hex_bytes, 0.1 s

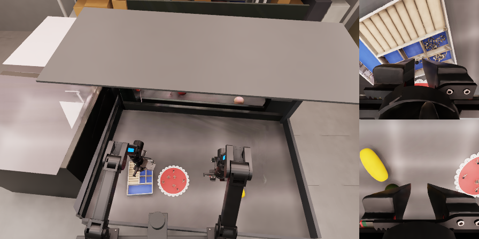R 239 1149 393, 0 100 -2, -100 0 0, 29. L -202 1288 509, 16 99 -5, 32 -1 95, 14. Camera 1344, 2 82 57, 100 -2 0

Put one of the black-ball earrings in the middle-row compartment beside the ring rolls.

800800800800800800A2D80480384C80A7FE80CFFF
